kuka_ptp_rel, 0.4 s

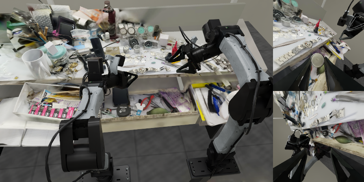R joints 1 95 101 -78 -50 24, 334 -95 289, 19 76 -62, -15 -60 -79, 64. L joints -1 74 51 -9 55 -1, 341 87 235, 47 -82 -31, -69 -57 46, 35. Camera -221 122 812, 63 -6 -77, -9 -100 0

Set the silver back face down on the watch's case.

R: PTP_REL {A1 3.87, A2 -0.74, A3 -8.60, A4 19.69, A5 -7.73, A6 16.60}
R: GRIP(53.0)
L: PTP_REL {A1 -2.83, A2 -0.21, A3 -9.78, A4 26.32, A5 -5.68, A6 -17.18}
L: GRIP(32.0)
